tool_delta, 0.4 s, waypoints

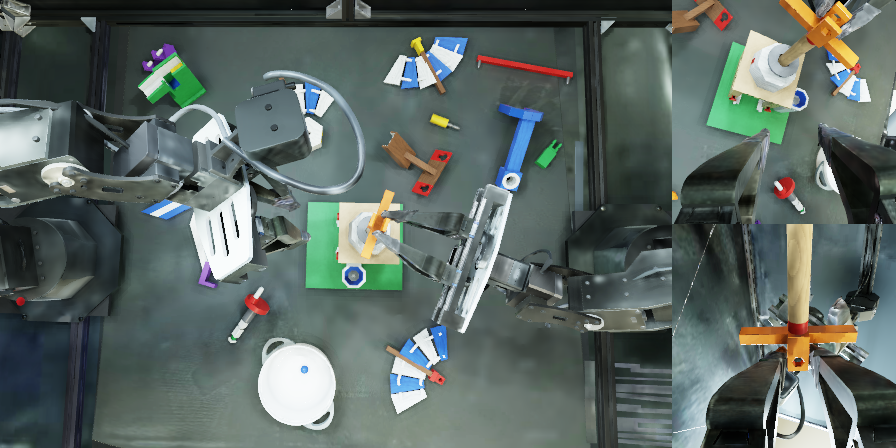R 46 422 37, -93 0 36, -36 -1 -93, 14. L -51 431 43, 60 79 -14, 28 -36 -89, 34. Camera 694, -2 100 9, 100 2 0

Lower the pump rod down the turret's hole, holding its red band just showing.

R522499500500500500486 L500500500500500500499
